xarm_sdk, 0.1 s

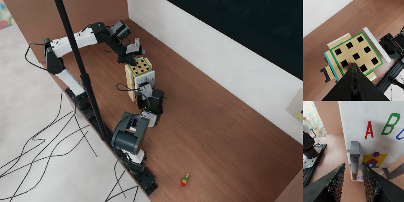R 249 24 173, 21 94 -27, 97 -22 -3, 37. L 294 117 286, 41 -40 -82, -70 -71 0, 0. Camera -168 -549 1070, 38 44 -81, 76 -65 0
right.set_servo_cartesian([248.6, 23.6, 173.2, -174.7, -74.2, 72.0])
right.set_gripper_position(346)
left.set_servo_cartesian([293.5, 116.9, 286.3, -179.9, -34.5, -44.4])
left.set_gripper_position(0)

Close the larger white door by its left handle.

right.set_servo_cartesian([252.8, 28.0, 181.0, -177.9, -75.1, 74.7])
right.set_gripper_position(351)
left.set_servo_cartesian([289.7, 124.0, 257.6, -181.4, -28.4, -42.7])
